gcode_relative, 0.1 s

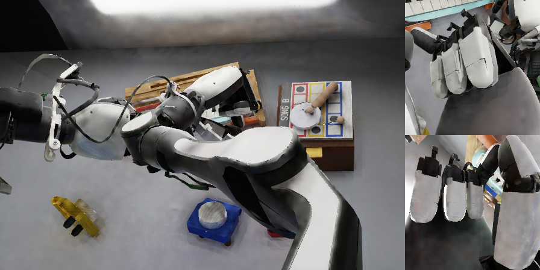R 531 -8 20, 19 15 -97, -96 25 -15, 0, tips 40 86 64, 41 60 70, 22 76 5, 36 77 -8, 48 76 -26. L 485 203 66, 23 20 -95, 9 -98 -18, 0, tips 37 -79 60, 36 -51 62, 23 -70 6, 37 -68 -8, 51 -65 -21. Camera 6 -211 719, 56 29 -77, 20 -96 -22

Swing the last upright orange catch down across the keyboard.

T1 G91 G1 X-0.5 Y0.2 Z15.6 A0.1 B0.3 C0.6 S0.0
